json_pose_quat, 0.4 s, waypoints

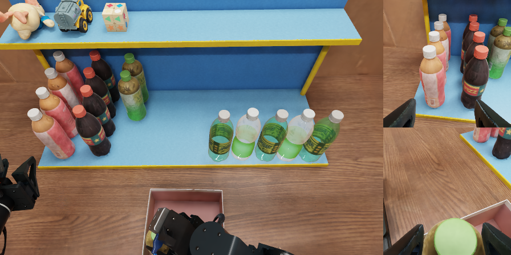R 137 50 191, 36 79 -50, 91 -42 0, 50. L 261 328 276, 96 8 -28, 8 -100 0, 50. Camera 24 -21 741, 56 0 -83, -2 -100 -1
{"right": {"position": [0.137, 0.050, 0.191], "rotation": [0.270, -0.730, -0.468, -0.419], "gripper": 0.050}, "left": {"position": [0.261, 0.328, 0.276], "rotation": [0.027, -0.799, -0.032, -0.600], "gripper": 0.050}}

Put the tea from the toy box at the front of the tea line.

{"right": {"gripper": 0.011}, "left": {"gripper": 0.051}}
